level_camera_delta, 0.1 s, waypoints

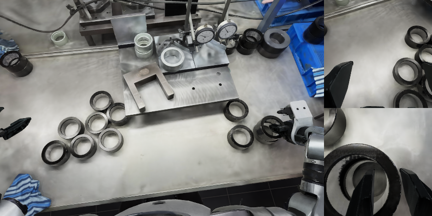R 371 603 192, -11 86 50, 99 2 17, 30. L -385 470 179, 31 59 75, 93 -3 -36, 81. Camera 645, 0 92 39, 100 0 0

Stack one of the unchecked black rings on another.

R500489501502499498501
